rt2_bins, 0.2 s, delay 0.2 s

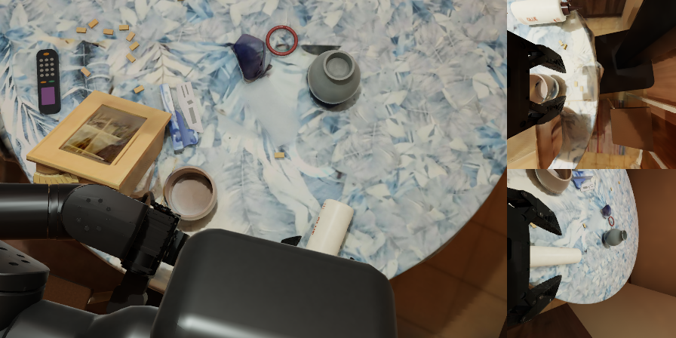R 207 -96 104, 70 -9 -71, -13 -99 0, 95. L 127 175 89, 0 0 -100, 13 99 0, 60. Camera 119 17 1170, 17 5 -98, 27 -96 0

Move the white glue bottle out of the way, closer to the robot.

1 128 128 128 128 128 128 0 128 128 128 128 128 128 93
